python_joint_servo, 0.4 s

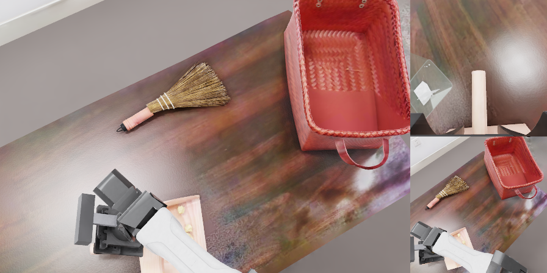R joints 2 99 72 -46 -29 -38, 340 69 80, 24 49 -84, 72 -67 -18, 47. Camera 162 14 1005, 23 -24 -94, -72 -69 0
arm.servo_j([0.034, 1.725, 1.261, -0.809, -0.498, -0.661])
arm.gripper.move(0.047)

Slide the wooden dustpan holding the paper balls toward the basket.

arm.servo_j([0.071, 1.762, 1.219, -0.713, -0.487, -0.623])
arm.gripper.move(0.054)
